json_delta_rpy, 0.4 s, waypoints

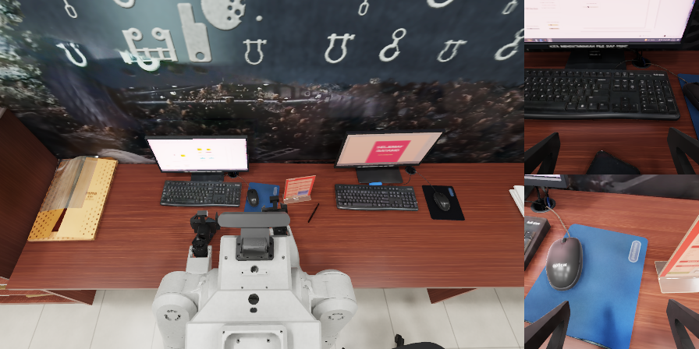R 515 -79 114, 84 10 -53, 12 -99 0, 81. L 449 243 158, 94 1 -35, 1 -100 -1, 89. Camera -151 -18 1436, 54 -1 -84, -1 -100 0

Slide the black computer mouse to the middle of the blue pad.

{"right": {"position": {"x": 60.3, "y": 100.2, "z": -35.8}, "rotation": {"roll": -0.7, "pitch": 6.6, "yaw": 6.1}, "grip": 0.89}, "left": {"position": {"x": 0.9, "y": -2.0, "z": 1.0}}}
